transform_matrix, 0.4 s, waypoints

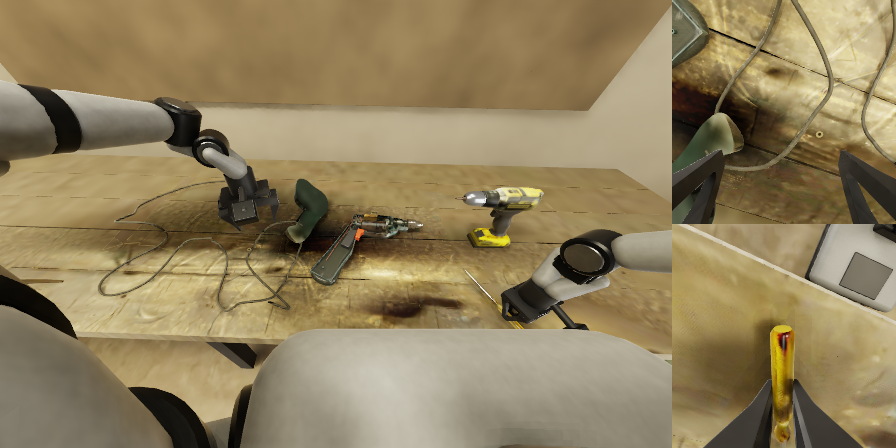R 268 -360 19, -2 0 -100, -36 93 1, 13. L 438 250 160, -10 -6 -99, -32 95 -3, 81. Base. Camera 62 61 543, 69 -1 -72, 0 -100 1
right matrix: -0.932 -0.362 -0.023 0.268 -0.362 0.932 -0.001 -0.360 0.022 0.008 -1.000 0.019; gripper: 0.013
left matrix: -0.942 -0.320 -0.098 0.438 -0.315 0.947 -0.061 0.250 0.113 -0.027 -0.993 0.160; gripper: 0.081
base: 0.000 0.000 0.000

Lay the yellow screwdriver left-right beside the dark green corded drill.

right matrix: -0.993 -0.118 -0.008 0.274 -0.118 0.993 0.001 -0.333 0.008 0.002 -1.000 0.062; gripper: 0.000
left matrix: -0.942 -0.319 -0.100 0.438 -0.314 0.947 -0.061 0.250 0.114 -0.026 -0.993 0.160
